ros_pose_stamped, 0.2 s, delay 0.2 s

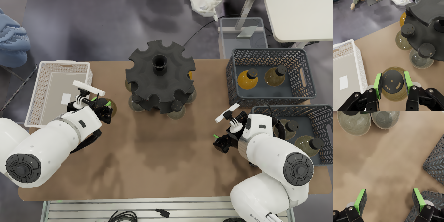R 473 -221 109, 46 18 -87, 60 -78 15, 85. L 552 215 186, 67 -19 -72, -31 -95 -4, 41. Camera 292 -5 862, 32 0 -95, -1 -100 0
right_pose: {position: {x: 0.4730, y: -0.2205, z: 0.1088}, orientation: {x: -0.908, y: -0.329, z: -0.258, w: 0.008}}
right_gripper: {position: 0.0847}
left_pose: {position: {x: 0.5518, y: 0.2152, z: 0.1863}, orientation: {x: 0.914, y: -0.151, z: 0.375, w: 0.040}}
left_gripper: {position: 0.0414}

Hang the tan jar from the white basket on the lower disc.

right_gripper: {position: 0.0846}
left_pose: {position: {x: 0.5158, y: 0.1647, z: 0.1793}, orientation: {x: 0.904, y: -0.196, z: 0.375, w: 0.055}}
left_gripper: {position: 0.0316}
